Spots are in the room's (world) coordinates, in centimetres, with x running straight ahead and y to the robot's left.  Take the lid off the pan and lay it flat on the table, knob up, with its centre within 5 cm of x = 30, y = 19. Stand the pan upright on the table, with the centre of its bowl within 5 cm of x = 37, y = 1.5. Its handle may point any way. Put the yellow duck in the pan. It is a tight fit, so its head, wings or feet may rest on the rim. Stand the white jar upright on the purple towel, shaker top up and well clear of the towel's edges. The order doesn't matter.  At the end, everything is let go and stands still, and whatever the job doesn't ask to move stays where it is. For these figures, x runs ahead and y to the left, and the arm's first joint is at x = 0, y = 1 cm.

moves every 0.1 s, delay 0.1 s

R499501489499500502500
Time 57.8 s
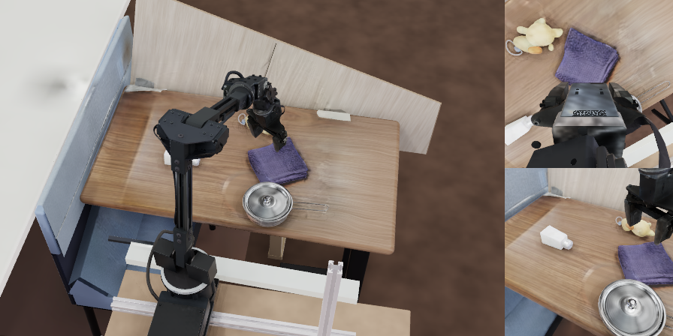C551 R508773486514599504428507570056

R501501475498502503500
R499504456497502507492
R500504441497503509492
R502508443498505508492
R503513449498505506495
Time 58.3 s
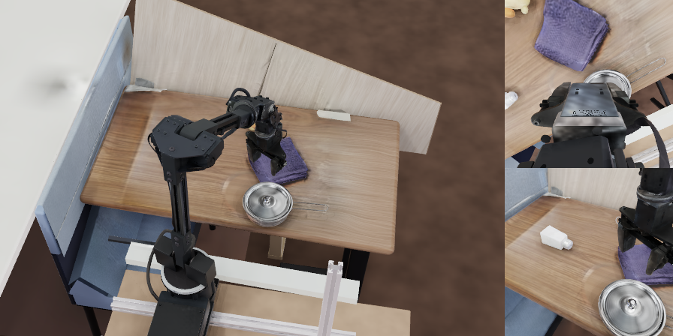C551 R507777470503600499426503568048

R502515470498505504500
R502516487499505502500
R501510496
R499504495
R499501496
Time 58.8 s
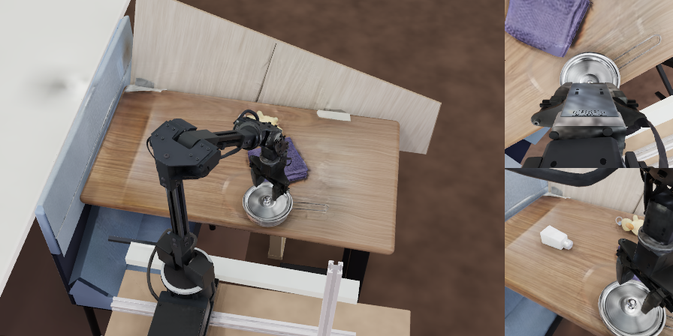C551 R508782461500600499429500570044

R500500497
R500500496
R500501496
R500500497
hold
hold
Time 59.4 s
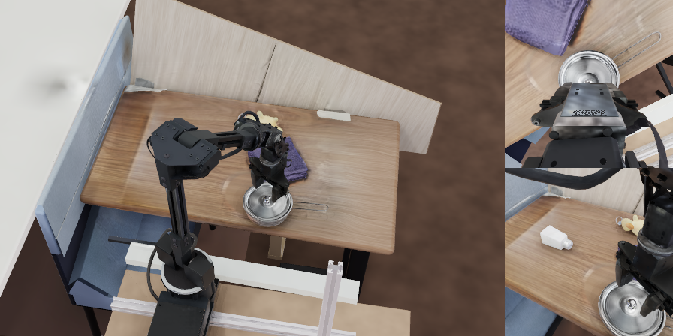C551 R508782460499600499429500570044

hold
R499507500500499499500
R497514501
R497516500
R498516499498498500500
R499510499499498500494
R499504500499498501494
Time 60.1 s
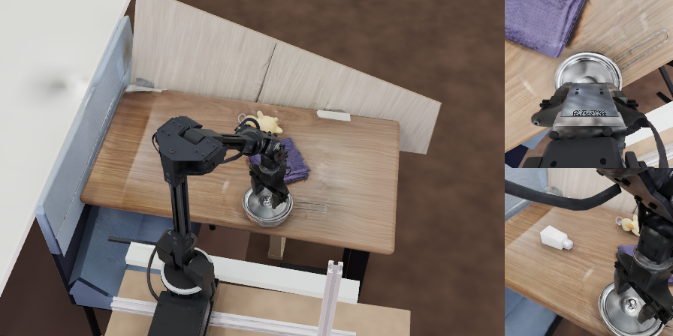C551 R508787459500600499429500571043

R499502501499499500488
R499501501499499500488
R499501501500499500488
R499501501500499500488
R500500500500499500488
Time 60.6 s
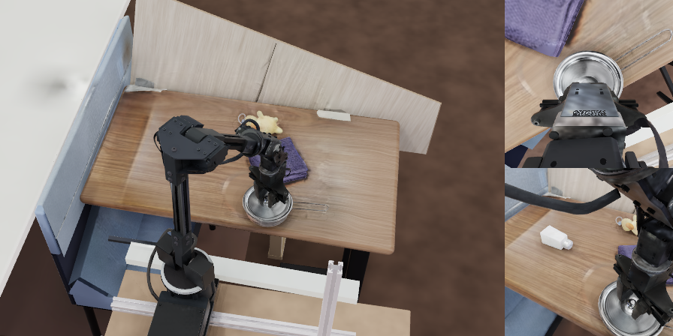C551 R507788459499600499429500570024

R500500501500499500489
R500500500500500500491
R500500500500500500493
R500500500500500500493
R500500500500500500495
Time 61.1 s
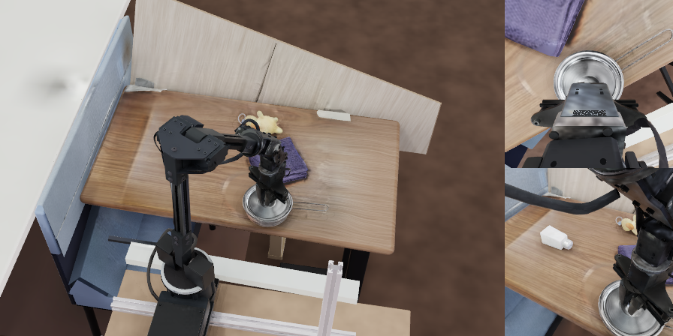C551 R507788459499600499429500570012

R500500500500500500504
hold
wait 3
R499491501
R498483501
R480482509501495499500
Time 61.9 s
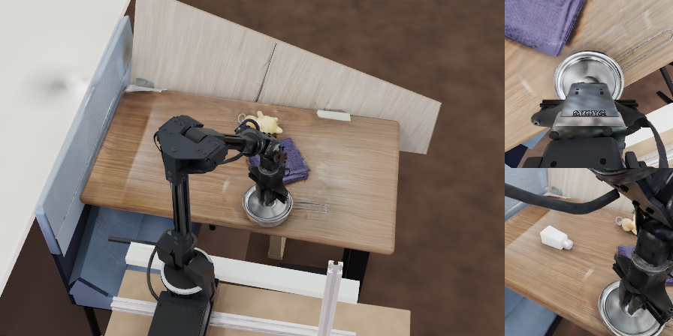C551 R507788459498600497429501570012

R463483518501491499500
R450487523501488499500
R444492525501487499500
R441495525501486500500
R440496525501485500500
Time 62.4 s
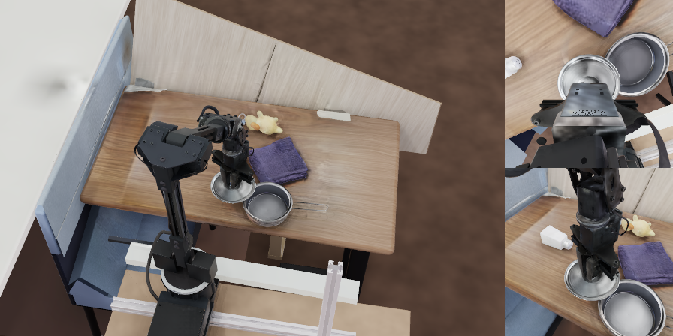C551 R487783467500600497420502560012

R440495526502485500500
R438497525501485500500
R438498524500486500500
R438498524500486500500
R440499523500486500500
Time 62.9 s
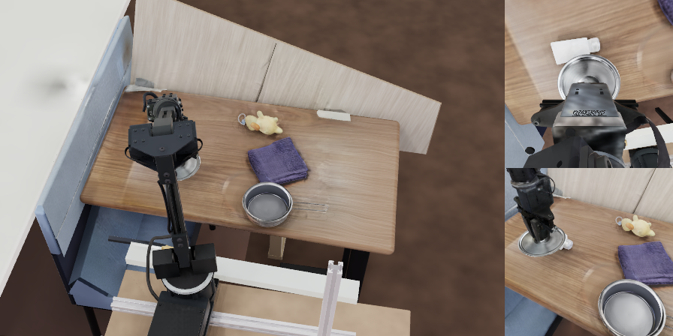C551 R458781480500600500409500541012

R442500522499487500500
R451502518500489500500
R457505515500491500500
R472506510500495500500
R483508506501497500500
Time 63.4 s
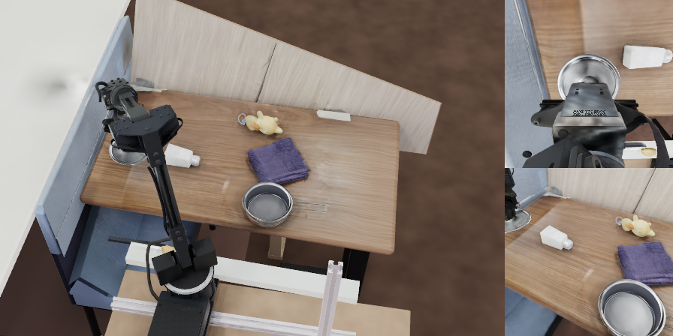C551 R435782489500600500403500523012

R492505503
R497500502
R498497502
R498497502
R499497502
R499498502
R499498501
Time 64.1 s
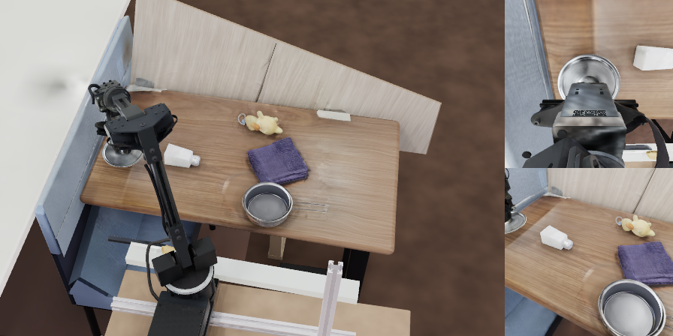C551 R432784489501600498402501522012

R499498501
hold
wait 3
R500506500
R500512499
R501516498499499500500
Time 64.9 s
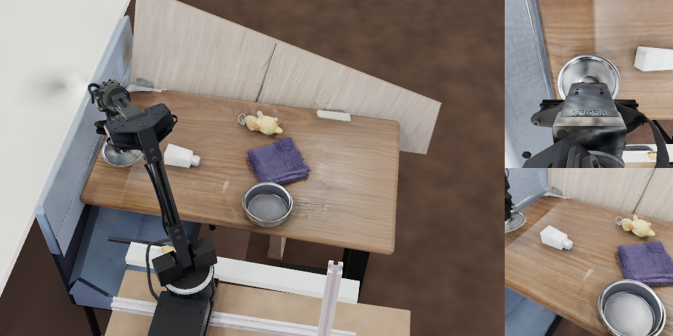C551 R431784490500600500402500522012

R502520497
R502520497
R503520495
R503519495497499499500
R503517495497499499500
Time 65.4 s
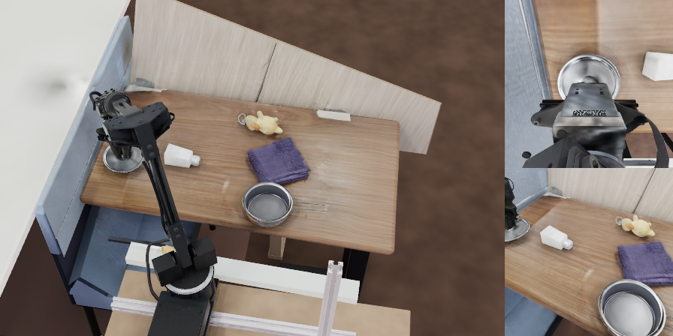C551 R431791491500600501402499522012

R502511496498500499521
R502506496498500499521
R501503497499500500513
R502503498
R502503497
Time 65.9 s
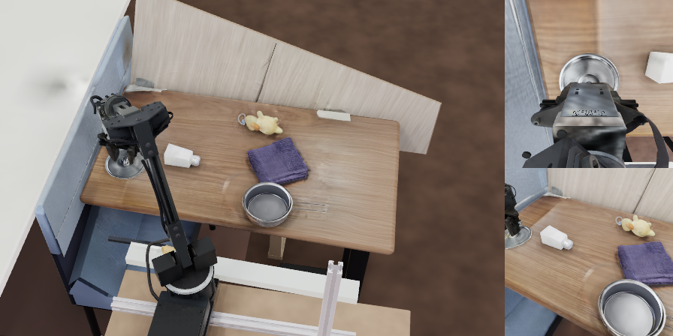C551 R431794491500600499402500522032

R502503497
R501503498
R501502499
hold
hold
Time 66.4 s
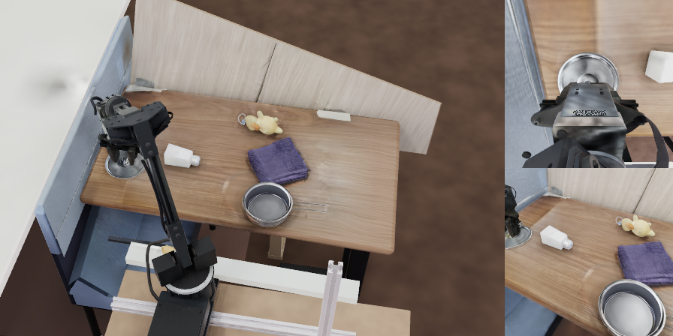C551 R432794490500600499402501522032

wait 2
R500491500
R500481500
R514472506501492500500
R528466512501484501500
R543472519502480501506
R555481524502477501506
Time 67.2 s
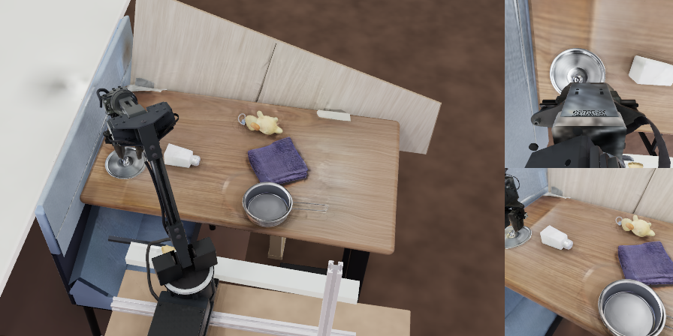C551 R438788490502600496400502502033

R561487525502475501508
R563489525502476501505
R563491525501476500506
R564492525501475500500
R565494523500475500507
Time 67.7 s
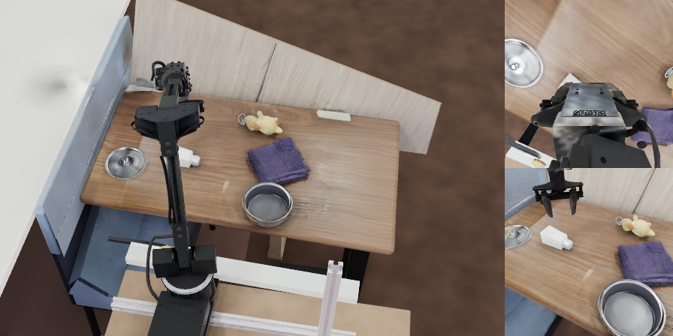C551 R466781502502600500413501451044

R565494522500476501505
R563496522501476501506
R562499521501476500500
R553504517501481500505
R544509513500485500500
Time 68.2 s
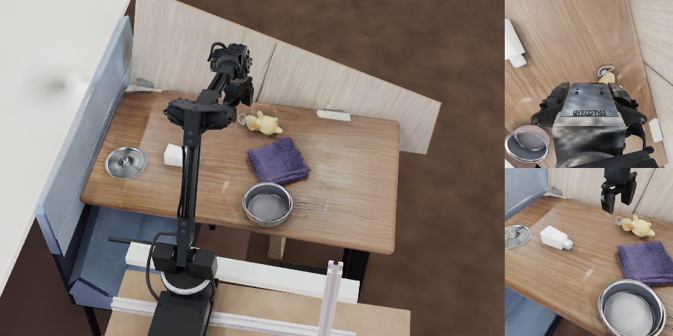C551 R495780513502600501447502415053

R528512508500491500500
R515514504501497500500
R507507502
R503500501
R501497501
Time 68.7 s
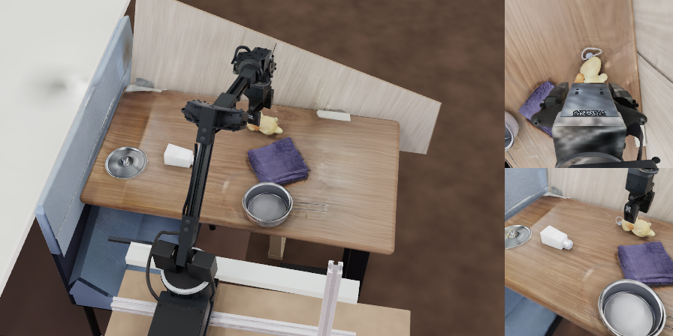C551 R504785515501600499458500409056

R502497502
R502497502
R501497502
R501497501
R501498501
R501498501
hold
R499507499
R497516498499500500500
R497522497498499500500
R497526496497499500500
R497525496496499500500
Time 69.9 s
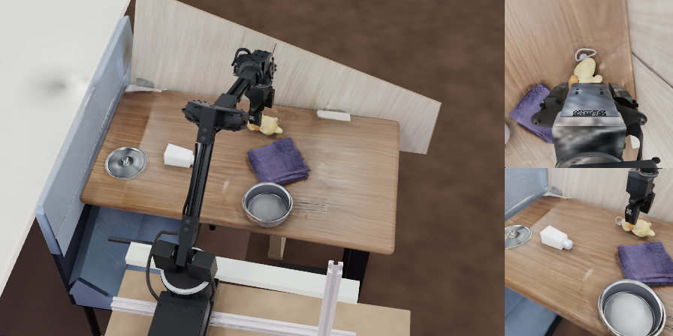C551 R505788517502600503458504409056

R498521496497499500500
R498513497498499499494
R499507497498499499494
R499504497498499500488
R498504497498499500488
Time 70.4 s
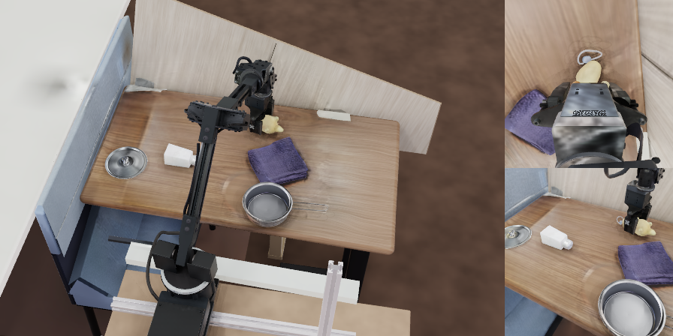C551 R505794517502600502458502409050

R498505497498499500488
R498505497498500500488
R498503497498500500494
R498502498499500500494
R499502499499500500494
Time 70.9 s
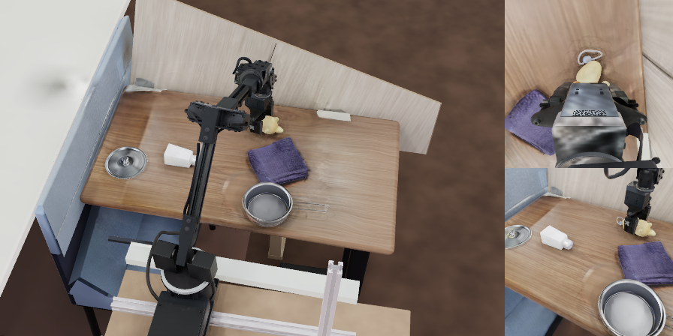C551 R505794516502600501458502409047

R499501500500500500504
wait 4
R500490497
R500479495
R501473475499500499500
R503470457500500498500
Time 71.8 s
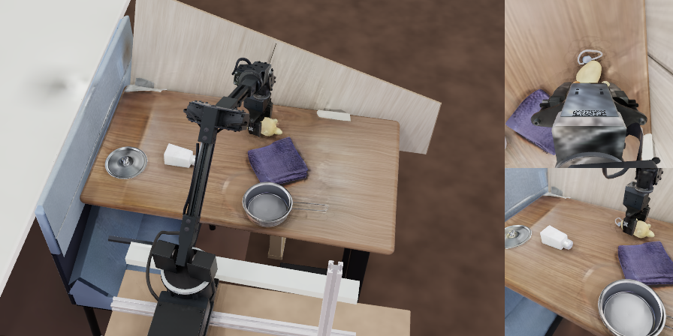C551 R504794513501600498458499409047

R505466445501500497500
R508466440502501496500
R509468436501502495500
R509470436501502495500
R508475439502501496500
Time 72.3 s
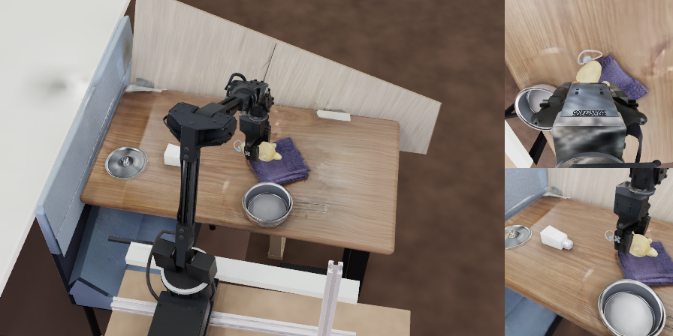C551 R503782484504600493459495409047

R508479440502502496500
R508497453501502496500
R507513467501502496500
R504518482501501497500
R503517493
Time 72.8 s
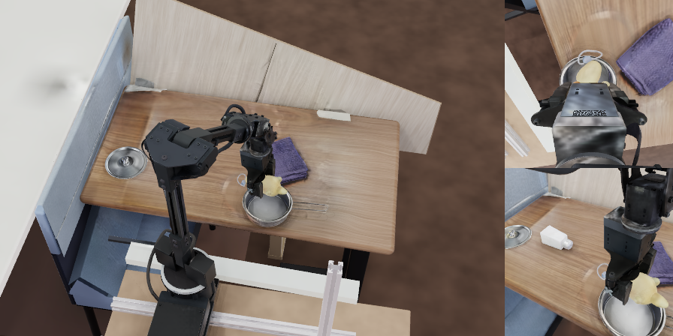C551 R505781461509599495457499410047

R503508499
R503502499
R503499499
R503498500
R504499500
R503499500
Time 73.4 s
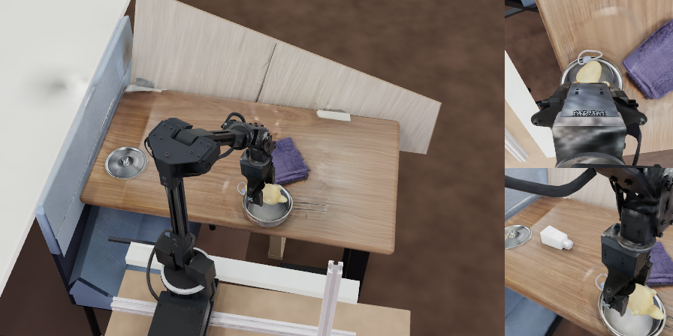C551 R505784460510599495458499409047

R502499500
R502499501
hold
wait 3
R499507501
R499514501
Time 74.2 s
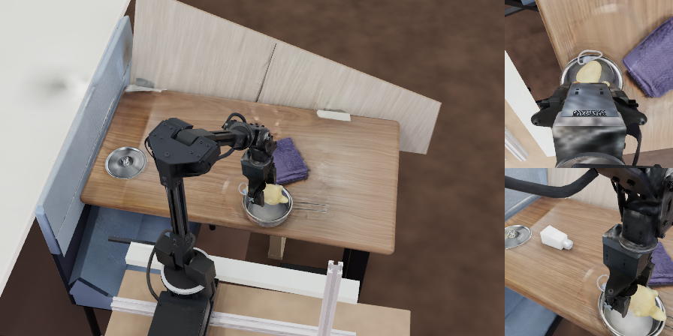C551 R506785460510599495458500409047

R498517500
R496518499
R497511499499499501514
R498505498498499501510
R498502499499500501506
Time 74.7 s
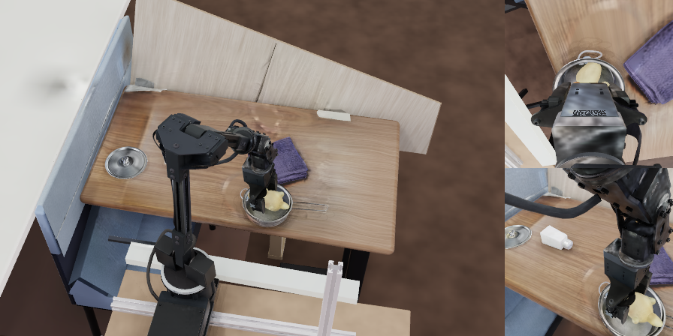C551 R507790460511599496458500409052

R498501499
R498501499
R498501499
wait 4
R499489500
R499478500
R507468513498498503494
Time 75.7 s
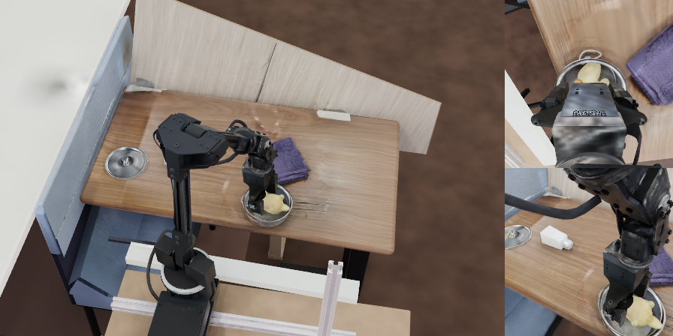C551 R506790459509599493457497410056

R514460527497495507494
R518483534497495509488
R518509531495496510488
R510523515495498508488
R505522504498501504488
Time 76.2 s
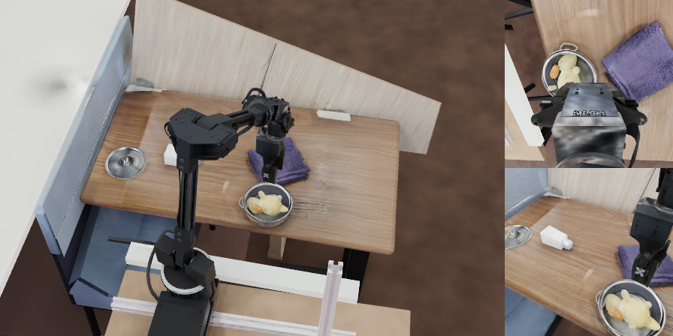C551 R511782470498599484468484407039

R502510500500501501488
R502502501501501500490
R502499502501501500494
R502499502
R501499501
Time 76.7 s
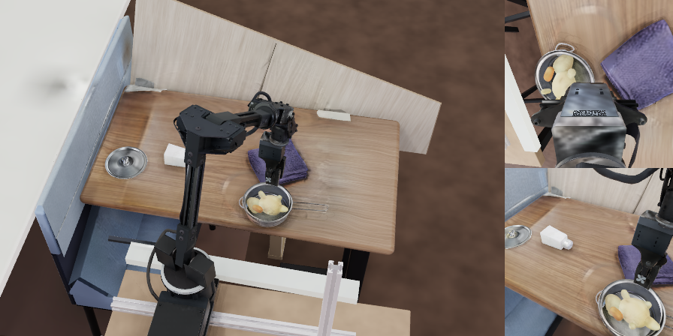C551 R511786470496598482468481407023

R501499501
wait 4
R500507499
R499515497
R499518496
R498518495
R498510496499500501494
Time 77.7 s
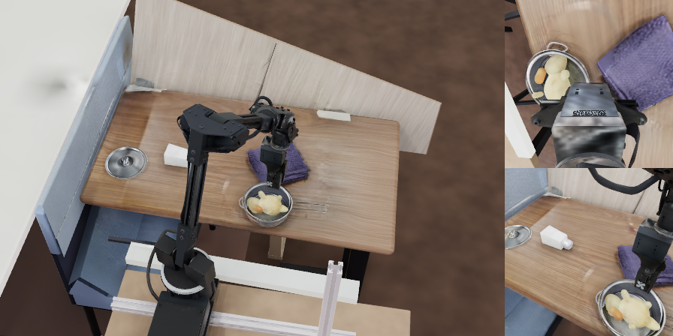C551 R512790471497599485467484407022

R498504497499499500494
R499501499500499500489
R499501499500500500491
R499501499499500500493
R499500499499500500495
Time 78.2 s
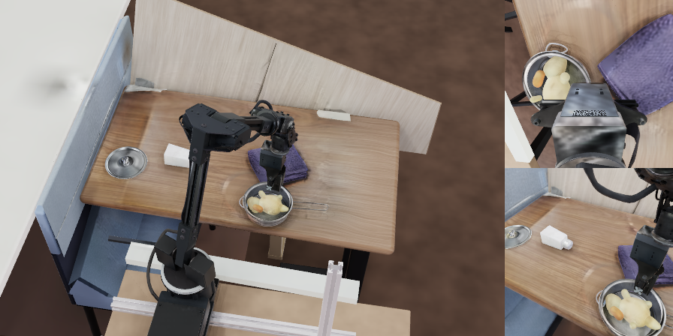C551 R512792470497599484467484407008

R499500499500500500495
R499500499500500500495
R500500499500500500504
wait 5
R500491501
R499482502
R493474516
R488467531
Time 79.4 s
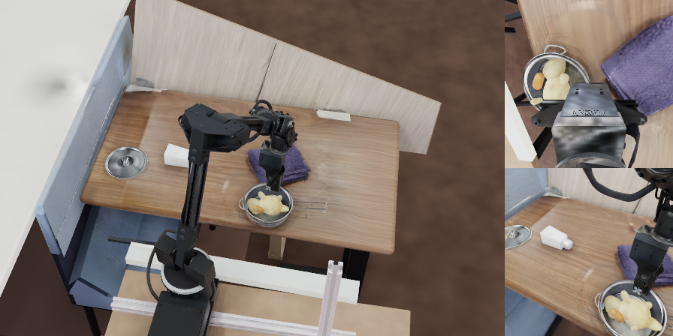C551 R511790469495598482467481407007

R482476548
R476487558502498499500
R472496561502497500500
R470506560
R471507558
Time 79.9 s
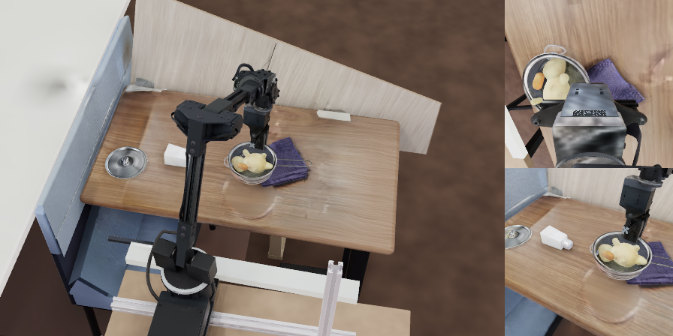C551 R502782492496599485467484407007

R471507557
R474509548
R477509542
R484510526499500500500
R489511516
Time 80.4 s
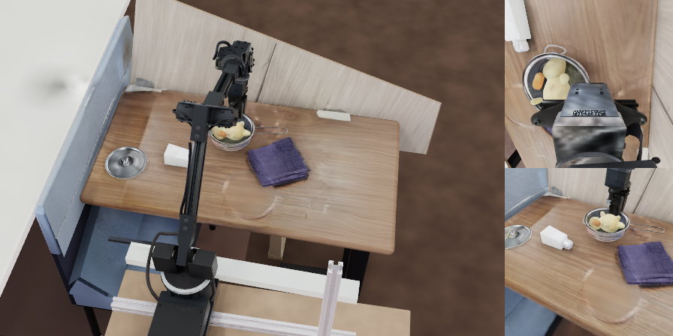C551 R491786516496599484468484407007

R494506508
R498499504
R498496502
R498495503
R498495503
R498495503
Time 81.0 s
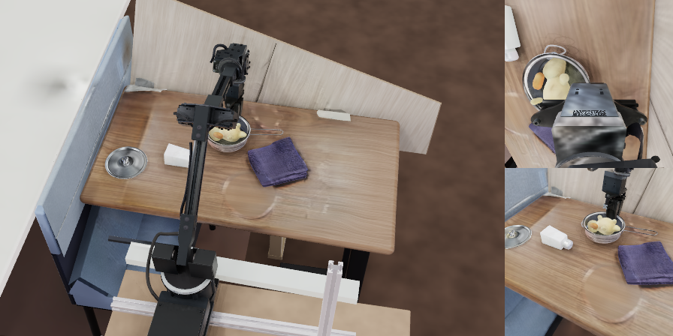C551 R490790518496598482468482407007

R498497502
R498498501
hold
hold
hold
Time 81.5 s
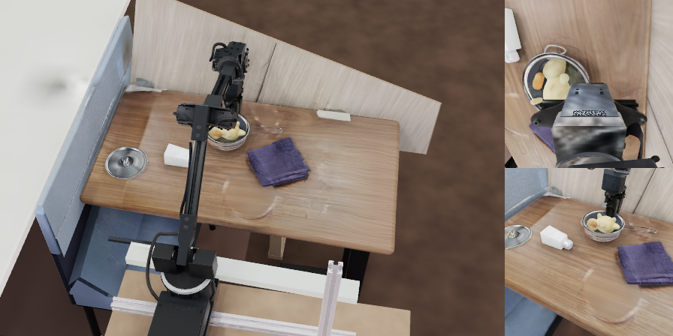C551 R489789519496598483468482407007

hold
R501506499500499499500
R502511499
R501514499
R502515499500498499500
R501512497499498499514
R501507497498499499513
R501505498499499499509
R501504498
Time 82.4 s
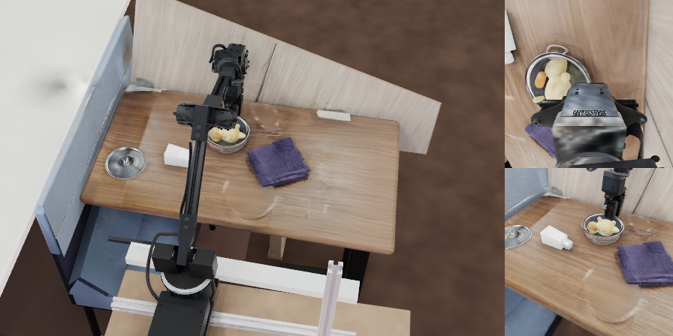C551 R489791519496599485468484407019

R500504498
R500505498
R501504499
hold
hold
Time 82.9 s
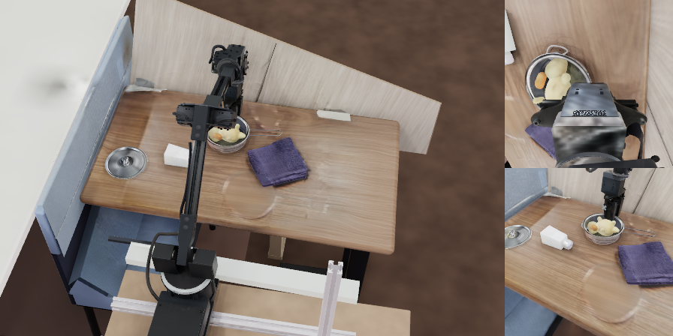C551 R489791519496599484468484407020

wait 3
R501489502
R501479503
R493467496503500506506
R486456489508500511506
R475460472513500517516
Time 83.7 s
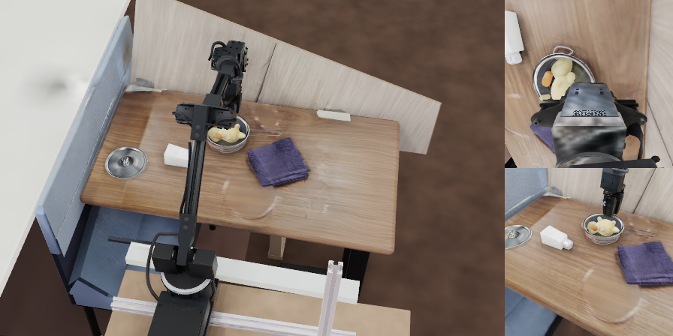C551 R487786517492598484469482406024

R466470460517499522513
R464481452517500524518
R464490451516501524512
R471503461512501518513
R476512471509501513508
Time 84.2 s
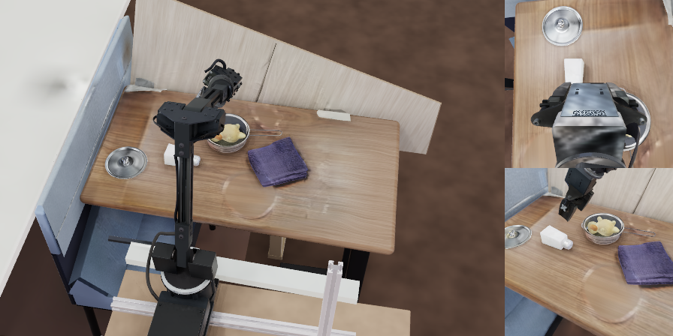C551 R468779497453588507477496403050

R486515485505500507500
R494516495
R498508501
R499502501
hold
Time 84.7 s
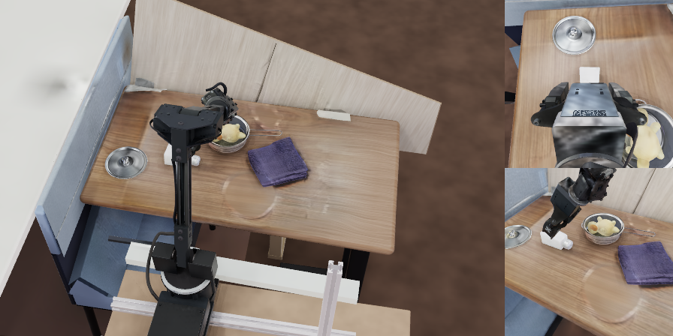C551 R463784492446583514477501403056

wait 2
R499506501
R498513501500501501500
R497518500
R496520499
R496517499
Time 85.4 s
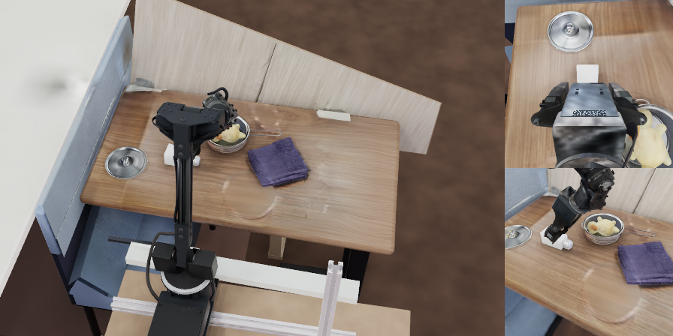C551 R463789493446583515475502403056

R496514500
R497507500499499500494
R498503500500499500494
R500500500500500499488
R500499501500500499488
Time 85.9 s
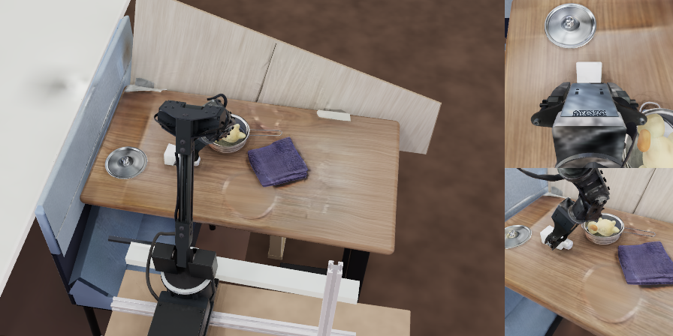C551 R462793493445583514476501403049

R500499500500500500488
R499499500501499500488
R500499500500499500488
R500500500500500500488
R500500500500500500488
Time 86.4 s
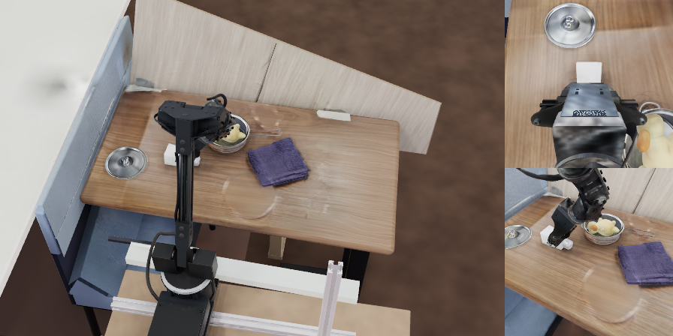C551 R462793493446583514476501403031

R500500500500500500494
R500500500500500500494
R500500500500500500494
R500500500500500500504
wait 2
R500489500
R501478500
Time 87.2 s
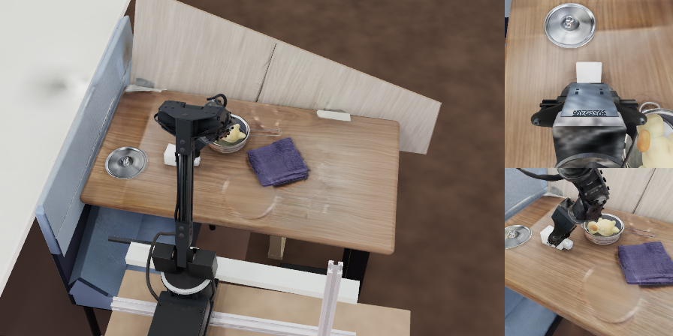C551 R462793493446583514476501403030

R514467501503496488500
R527458501506491476500
R537463503508488467500
R544472504509485462500
R546481503509484460500
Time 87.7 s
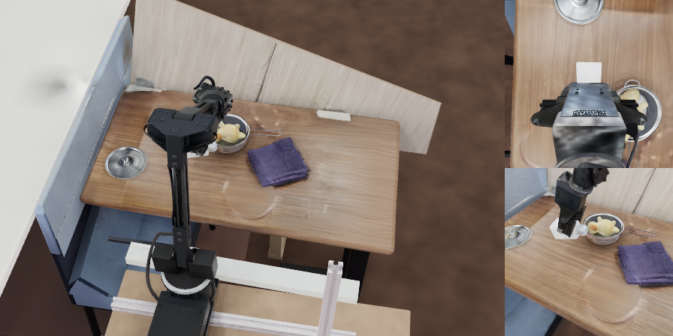C551 R474782490477597510492508401030

R547485503509484458500
R546487501508485458500
R545489499508485459500
R542493498506485461500
R540496498505485462500
